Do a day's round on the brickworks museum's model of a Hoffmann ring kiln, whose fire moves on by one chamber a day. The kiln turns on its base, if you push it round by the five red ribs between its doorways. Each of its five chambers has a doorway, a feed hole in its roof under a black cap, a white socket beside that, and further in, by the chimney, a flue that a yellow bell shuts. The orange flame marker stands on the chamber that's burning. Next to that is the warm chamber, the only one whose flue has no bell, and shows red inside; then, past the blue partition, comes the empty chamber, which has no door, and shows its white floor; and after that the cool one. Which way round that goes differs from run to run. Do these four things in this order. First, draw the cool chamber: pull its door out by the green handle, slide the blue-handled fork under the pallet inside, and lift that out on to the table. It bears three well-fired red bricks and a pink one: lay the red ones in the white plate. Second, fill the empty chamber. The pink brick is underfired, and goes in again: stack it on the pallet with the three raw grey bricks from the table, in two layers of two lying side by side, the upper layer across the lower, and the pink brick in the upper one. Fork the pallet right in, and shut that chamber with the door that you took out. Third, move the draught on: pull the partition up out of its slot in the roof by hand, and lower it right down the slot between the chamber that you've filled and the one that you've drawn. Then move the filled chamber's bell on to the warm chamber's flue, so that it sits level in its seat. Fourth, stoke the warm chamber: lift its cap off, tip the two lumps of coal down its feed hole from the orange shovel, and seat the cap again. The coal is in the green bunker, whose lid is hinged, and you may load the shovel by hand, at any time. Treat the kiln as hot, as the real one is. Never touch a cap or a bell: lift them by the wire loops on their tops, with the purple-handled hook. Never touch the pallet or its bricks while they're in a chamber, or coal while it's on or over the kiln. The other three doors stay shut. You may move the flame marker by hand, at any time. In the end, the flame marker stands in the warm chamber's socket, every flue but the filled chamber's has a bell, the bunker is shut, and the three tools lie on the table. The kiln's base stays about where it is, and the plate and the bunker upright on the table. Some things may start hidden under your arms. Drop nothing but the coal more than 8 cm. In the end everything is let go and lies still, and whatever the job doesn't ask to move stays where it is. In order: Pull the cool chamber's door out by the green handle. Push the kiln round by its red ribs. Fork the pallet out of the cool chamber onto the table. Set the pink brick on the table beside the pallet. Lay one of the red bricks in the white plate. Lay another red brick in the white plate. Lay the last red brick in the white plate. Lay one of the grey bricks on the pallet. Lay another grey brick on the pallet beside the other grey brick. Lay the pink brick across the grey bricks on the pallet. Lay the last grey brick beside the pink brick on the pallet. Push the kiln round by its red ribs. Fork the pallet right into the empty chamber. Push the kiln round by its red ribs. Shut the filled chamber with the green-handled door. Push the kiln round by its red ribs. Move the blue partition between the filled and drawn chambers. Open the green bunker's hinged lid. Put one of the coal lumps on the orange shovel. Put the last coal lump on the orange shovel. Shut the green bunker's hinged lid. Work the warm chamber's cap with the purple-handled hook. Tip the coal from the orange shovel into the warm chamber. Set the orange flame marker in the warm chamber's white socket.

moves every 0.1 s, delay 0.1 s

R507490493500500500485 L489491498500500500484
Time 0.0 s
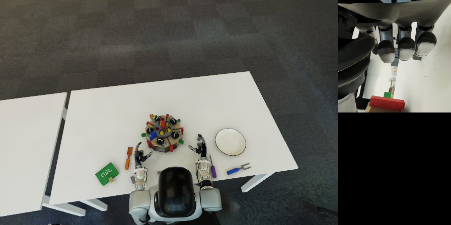C556 R532764372422500563437501422074e543751287 L463761360568486572428505570074e459750274

R515480487500500500485 L477482496500500500484
R523475481501500500480 L465479494501500500480
R527476480501500501486 L460482493501499500487
R526481479501500501495 L461487493501499499495
R520485486 L471490495
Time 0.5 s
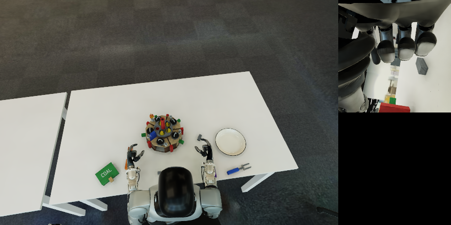C556 R541756363422501562438501422050e546750280 L449755357569486571429505570050e454749273

R517488488 L475492496
R517490489 L477494496
R517491489 L476495496
R515491491 L479496496
R513493492 L482497497
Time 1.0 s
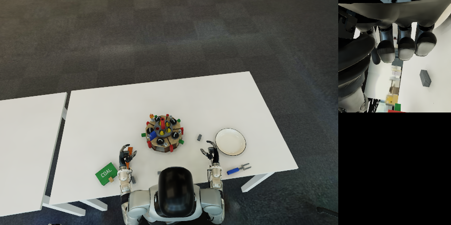C556 R546753359422500562438501422050e549749275 L442753356569485571429506570050e450748272

R511494493 L484497497
R511495494 L485497497
R510496494 L486497497
R510496494 L486497497
R510496494 L486496498
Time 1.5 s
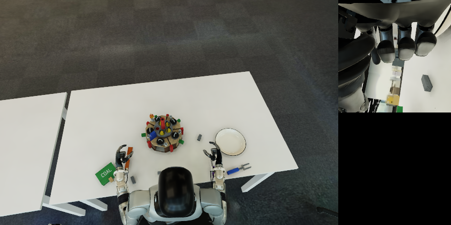C556 R549751357422500562438501422050e550748273 L439752355569485571429506570050e449747272

R508497496 L489497498
R507498498 L491498499
R505499499 L494498499
R505499499 L494498499
R505499498 L494497499
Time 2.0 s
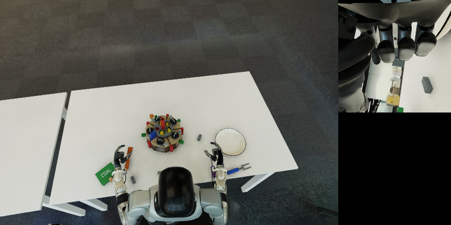C556 R550751356422499562438501422050e551748272 L437752355569485571429506570050e448747272

R505500498 L494497499
R504500499 L496498500
R502500500 L498499500
hold
hold
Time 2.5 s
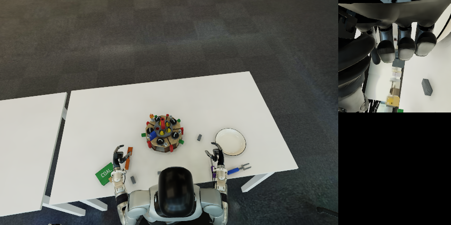C556 R551750356422500563437501422050e552748272 L436751355568485572428506570050e448747272

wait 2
R496499502495499494495
R491497504490498488495
R480499510488496483495
R471503514487496482500
R466509517487497482495
R464511517488497483500
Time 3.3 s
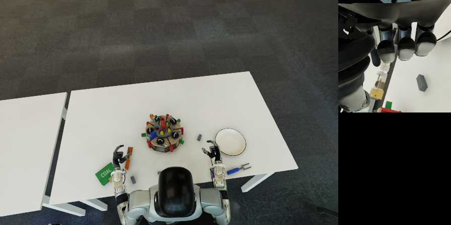C556 R543750361422525557442502419042e554747276 L436751355568485572428506570050e448747272

R472512513490498487500
R472514513490498487500
R470514514491498487500
R471514514492498488500
R475516512491498487500
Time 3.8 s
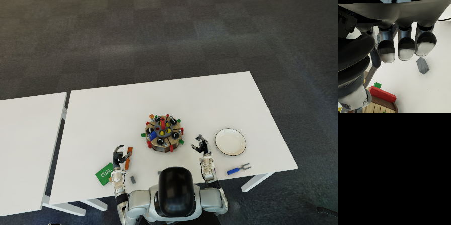C556 R528755368426548548446501416040e553748289 L436751355568485572428506569050e448747272

R478517511491499488500
R480515510492499489500
R484513508494499491500
R488510507495499491500
R491509505496499492500
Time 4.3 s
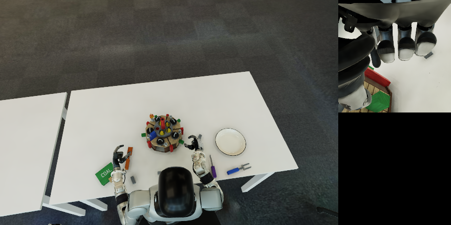C556 R520760371432562540448498415040e549747297 L436751355568485572428506569050e448747272

R493507505497499492500
R493506504497499493500
R493504505498499494500
R493504505498499494500
R494504505498499494500
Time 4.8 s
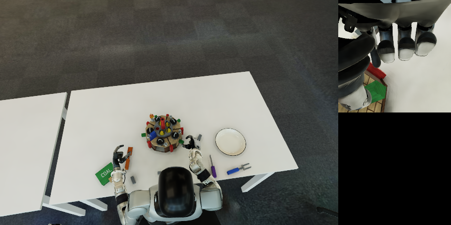C556 R518763372436568536449498414040e548746301 L436751355568485572428506569050e448747272

R496501504499499495500
R498499503
R498497503
R499496503
R499496503
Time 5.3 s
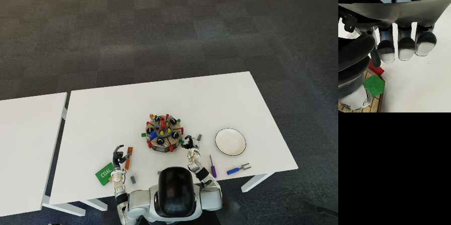C556 R517765372438571533450497414040e547746303 L436751355568485572428506569050e448747272

R499496503
R499496503
R499498502
hold
hold
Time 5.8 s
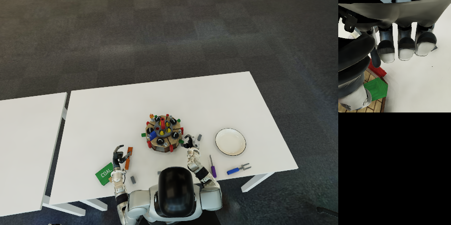C556 R517764373439571534450499413040e546746303 L436751355568485572428506569050e448747272

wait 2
R498504501
R497507502
R496509502
R497508502
R497508501
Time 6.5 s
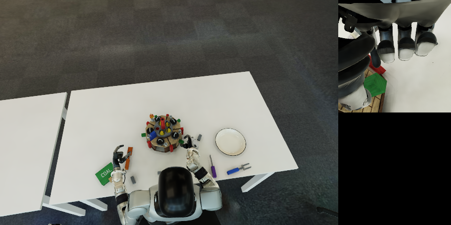C556 R515766374440572535450500413040e545746303 L436751355568485572428506569050e448747272

R497508501
R497507501
R497506500
R498504500
R498503500
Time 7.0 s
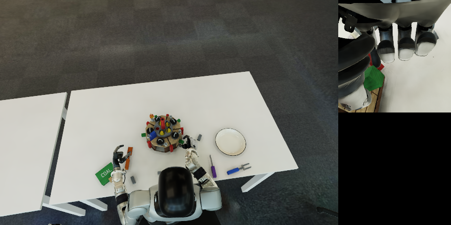C556 R515769375440572535450500413040e544746303 L436751355568485572428506569050e448747272

R498502500
R499501499499500502463
R499500499499500502463
R499500500499500501489
R499500500499500501489
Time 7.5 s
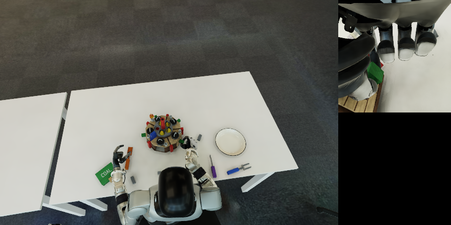C556 R514769375440572534450499414015e544746303 L436751355568485572428506569050e448747272

R499500499500500501489
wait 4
R503499498
R507498496
R511498494
R513498493
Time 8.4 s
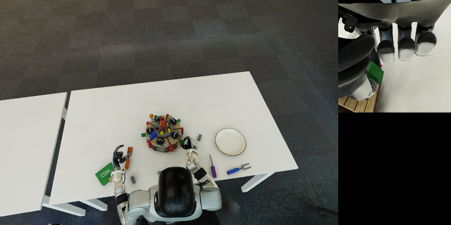C556 R516769373439572534450498413015e546746302 L436751355568485572428506569050e448747272

R515496492
R517494491
R523480491501494500490
R530468491501488499490
R518459489501482500490
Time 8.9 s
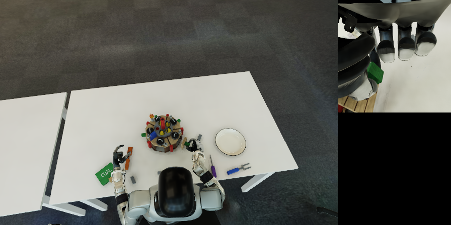C556 R527763368438573528458499409015e555744298 L436751355568485572428506569050e448747272

R502459484501478502490
R486466482501479502490
R476471481501480502490
R477480485500486501490
R476487486500487500490
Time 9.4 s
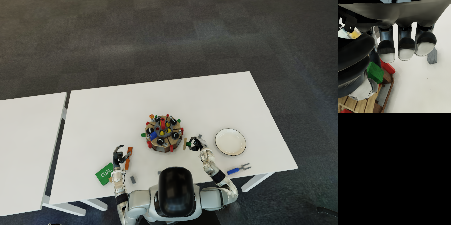C556 R521751362430571510484498401015e564739298 L436751355568485572428506569050e448747272

R472492486500488499490
R467494484500487499490
R478496490501492499490
R479499491501493499490
R474501491501492499490
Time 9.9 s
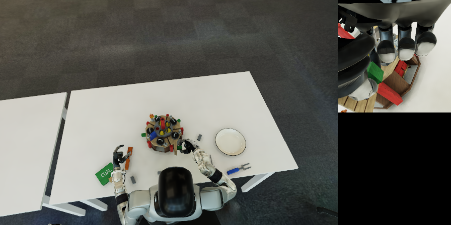C556 R509748355429571497501498400015e562738302 L436751355568485572428506569050e448747272

R466501489501490499490
R477502492501493498490
R478505494501494498490
R473507493501493499490
R465509492501491499490
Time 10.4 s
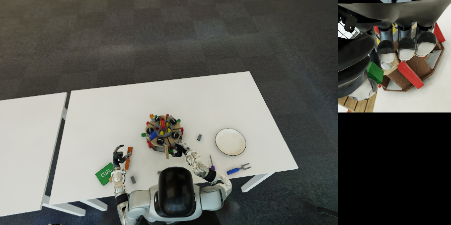C556 R494749350430570487517498401015e557740306 L436751355568485572428506569050e448747272

R478508496501495498490
R478510496501494498490
R474512496501493499490
R466514495501491499490
R476511497502494499490
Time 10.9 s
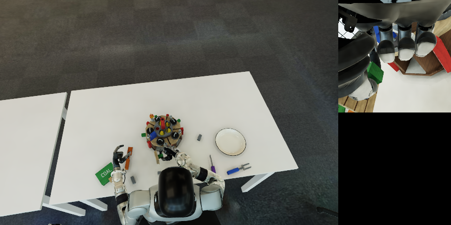C556 R479754345433570476531497405015e548741310 L436751355568485572428506569050e448747272

R477515498502494499490
R474518499502492499490
R468521498501490499490
R479516499501494499490
R484517500500495499490
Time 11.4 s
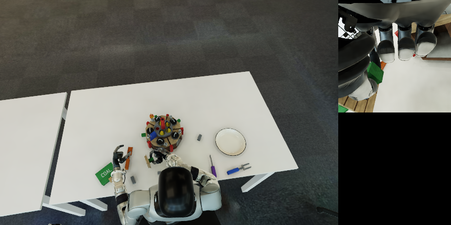C556 R468760343436571469542498409015e541742311 L436751355568485572428506569050e448747272

R485517501501494500490
R483517501500494500490
R489512501500496500490
R492510501500497500490
R494510502
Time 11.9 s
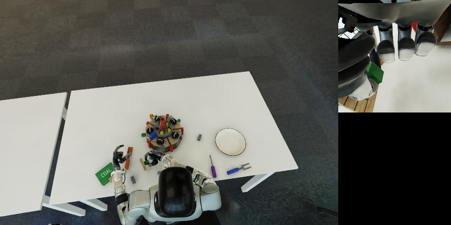C556 R463767343439571465548498412015e536742312 L436751355568485572428506569050e448747272

R493509502501498500490
R493507501501498500490
R495505501
R497502501
R499500502
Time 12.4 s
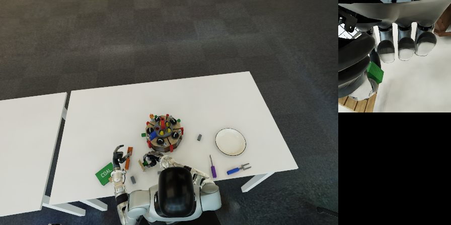C556 R461770342440571464550498414015e534742312 L436751355568485572428506569050e448747272

R499499502
R499498502
R499499502
hold
R500502501
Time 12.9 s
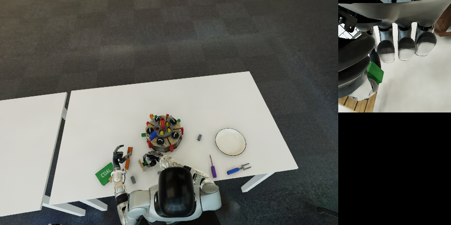C556 R461770343440571464550499414015e534742312 L436751355568485572428506569049e448747272

R500505501
R500505500
R500506499
R500505499
R500504499
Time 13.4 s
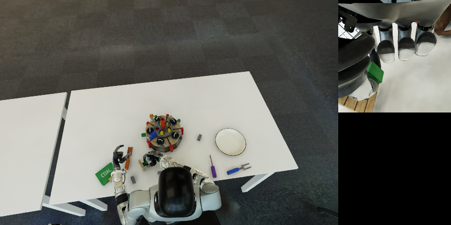C556 R461771343440571465550499413015e534742312 L436751355568485572428506569049e448747272

R500503499
R500502498
R500501498
R500501498
hold
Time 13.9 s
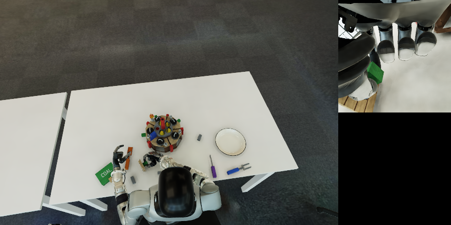C556 R461772343440571464550499413015e534742312 L436751355568485572428506569049e448747272

hold
R500500499500499500523
R500500500500499500523
R500500500500500500515
hold
hold
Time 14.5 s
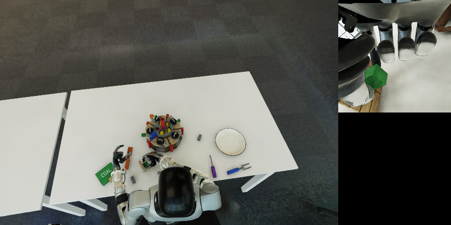C556 R461772343440571464550499414031e534742312 L436751355568485572428506569049e448747272

hold
hold
R504491502
R507482504
R513474507505499499500
R517472508511499499500
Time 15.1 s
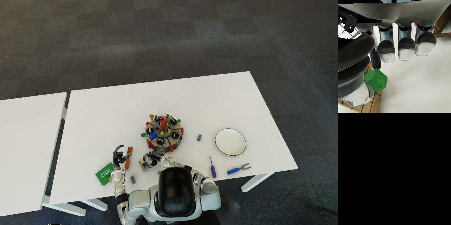C556 R463768344441572464551499414031e537741313 L436751355568485572428506569049e448747272

R525474508516498498500
R529474508520497497500
R521481505515498498500
R524485506513498498500
R529487507513498498500
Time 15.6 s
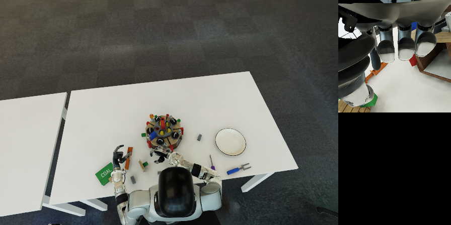C556 R474759346445580478554515417031e549738313 L436751355568485572428505569049e448747272

R539486510516499497500
R537484509516498499500
R538485510516498499500
R538487511516498499500
R523489508511498500500
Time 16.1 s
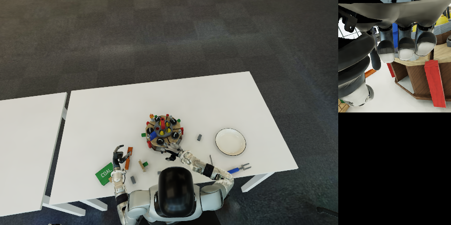C556 R493756350450586496558530424031e563733309 L436751355568485572428505569049e448747272

R524491509512499500500
R531492511514499499500
R541495515515500497500
R538497516517498497500
R538501518520498497500
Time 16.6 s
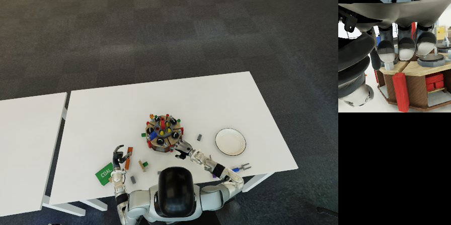C556 R504754353451587509561541432031e570728305 L436751355568485572428505569049e448747272

R530502514515499497500
R522508515516500497500
R518513518519500496500
R513520521517500496500
R506524519512500495500
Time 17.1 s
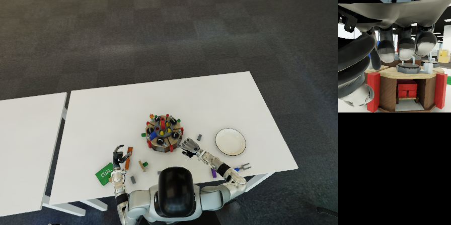C556 R512759359453583529564555447031e570728304 L436751355568485572428505569049e448747272

R500521517507501497500
R498517516504502497500
R500514514501502498500
R501510513
R504506509
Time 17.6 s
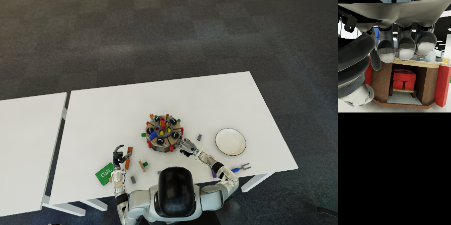C556 R508766363454582533566557451031e564732308 L436751355568485572428505569049e448747272

R505503506
R505500504
R505499504
R495498498501505499500
R486499493501508499500
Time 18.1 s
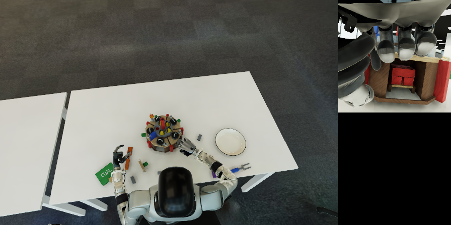C556 R507768363456583533565555448031e562734308 L436751355568485572428505569049e448747272

R477497490502511500500
R475495493502511500500
R474495494502511500500
R475496496502511499500
R483498497502507499500
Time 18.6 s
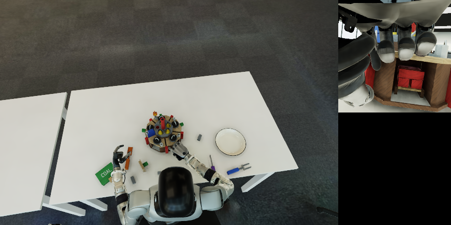C556 R496767359461583539557556440031e559740304 L436751355568485572428505569049e448747272

R486499498501506499500
R487500498501505499500
R485500497500505500500
R487500497501504499500
R491500498
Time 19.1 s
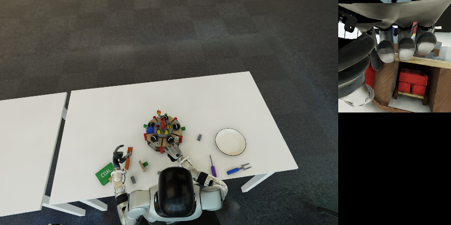C556 R490766358464583543552556436031e552744303 L436751355568485572428505569049e448747272

R494501499
R494502499500502499500
R491501499
R491501499500503499500
R492501499
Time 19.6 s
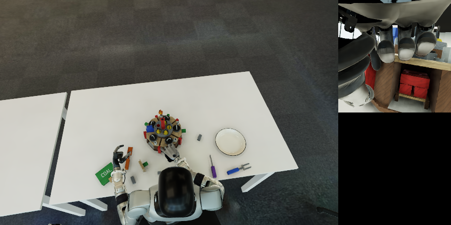C556 R486766358466583544549556433031e549745303 L436751355568485572428505569049e448747272

R494501499
R497501499
R498501499
R498501498
R498501498
R499501498
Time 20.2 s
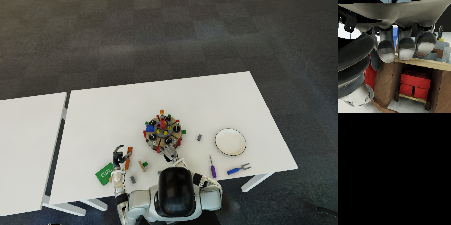C556 R485766358467583545549556433031e547746303 L436751355568485572428505569049e448747272

R499501499
R499501499
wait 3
R501490489
R502480478
R511476484497505499500
